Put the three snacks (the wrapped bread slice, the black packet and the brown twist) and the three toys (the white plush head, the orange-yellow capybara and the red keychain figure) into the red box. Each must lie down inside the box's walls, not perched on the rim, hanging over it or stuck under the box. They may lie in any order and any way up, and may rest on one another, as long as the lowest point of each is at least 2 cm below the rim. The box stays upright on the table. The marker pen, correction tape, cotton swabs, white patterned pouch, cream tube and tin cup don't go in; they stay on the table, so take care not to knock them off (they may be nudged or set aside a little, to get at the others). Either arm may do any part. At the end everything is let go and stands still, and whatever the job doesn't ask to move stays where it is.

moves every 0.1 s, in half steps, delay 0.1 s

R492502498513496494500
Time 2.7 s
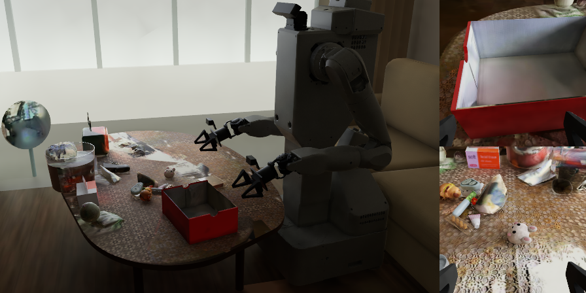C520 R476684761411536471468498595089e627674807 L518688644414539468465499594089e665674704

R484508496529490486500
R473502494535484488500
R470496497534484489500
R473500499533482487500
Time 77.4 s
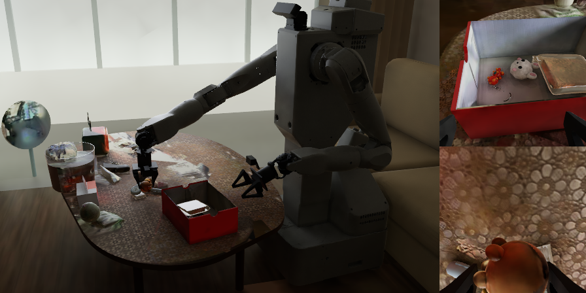C520 R426705693502600500404502473055e496632772 L518688644414539468465499594089e665674704

R527410465493494496500
R543430458491492495500
R548452456492492493500
R542468462494494494500
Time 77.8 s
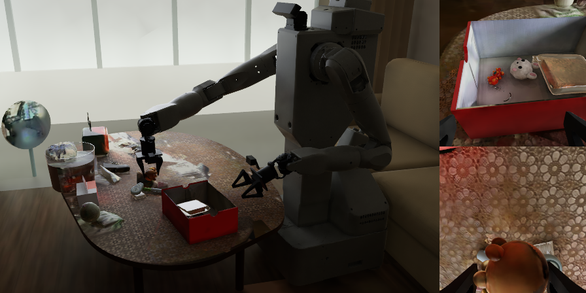C520 R432690687505600496405504468055e494629776 L518688644414539468465499594089e665674704

R545478461495494493500
R552478454492494493500
R551480455492494493500
R556486454493492492500e498492492
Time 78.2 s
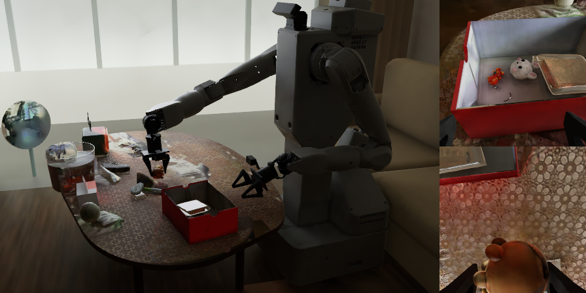C520 R441686680509599493407506464055e494629775 L518688644414539468465499594089e665674704

R556490454493492492500e497492489
R546490460494494494500
R545484454491494495500
R554488450491492492500
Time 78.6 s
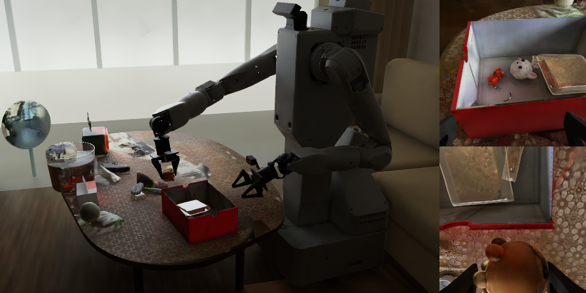C520 R452685672516598490409510460055e494629773 L518688644414539468465499594089e665674704

R551492455492494493500
R555500456493494492500
R559500453493492492500e505500480
R553496456492494493500e501496482
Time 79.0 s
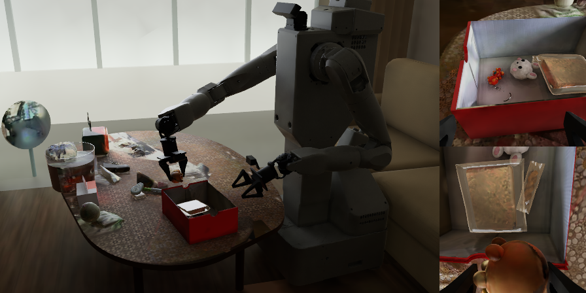C520 R462684664521597486412513455055e496631769 L518688644414539468465499594089e665674704

R553494456494492494500
R551488451490494494500
R549492454492494493500
R556496454492492493500
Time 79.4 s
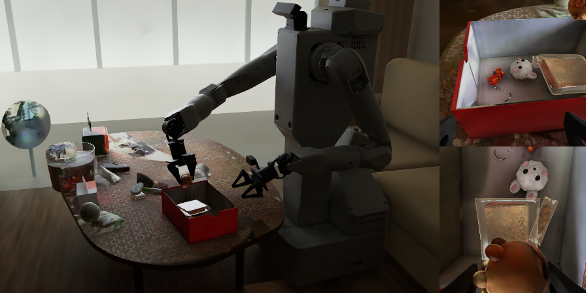C520 R471683656525595483414513451055e497631766 L518688644414539468465499594089e665674704

R560502451492492493500
R554502457493494492500
R557504457492492491500
R557506452491492492500e515508474
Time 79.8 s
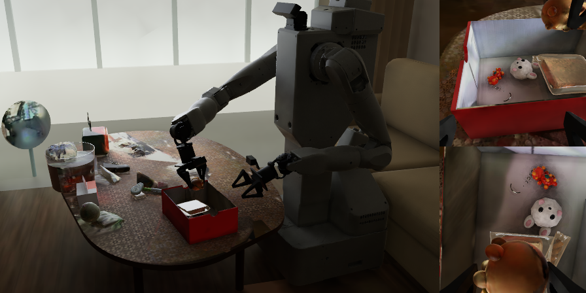C520 R482684648530593481417516446055e500634761 L518688644414539468465499594089e665674704

R547508458491494495500e513506477
R547520462494494494500
R546530460492494493500
R540530465492496493500
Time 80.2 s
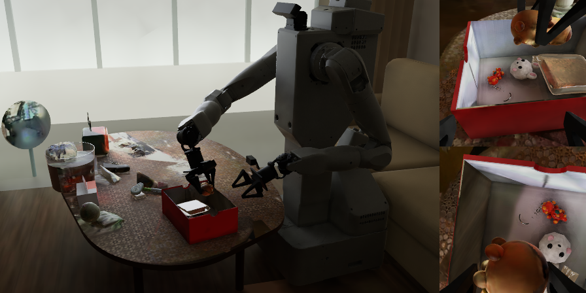C520 R491687640534591477420515442055e504636756 L518688644414539468465499594089e665674704

R538544473494496494500
R530556476494496494500
R520548481496498495500
R518550489497498494500
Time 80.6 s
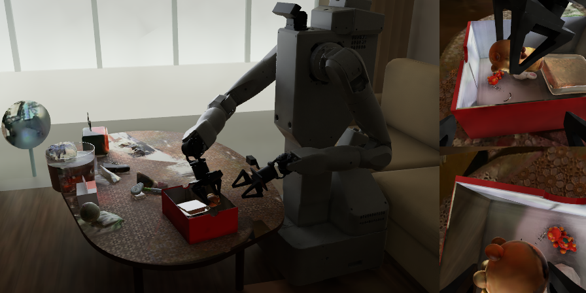C520 R497696635537589475422515439055e509640752 L518688644414539468465499594089e665674704

R510548494496496495500
R505546496
R502528497
R502524497
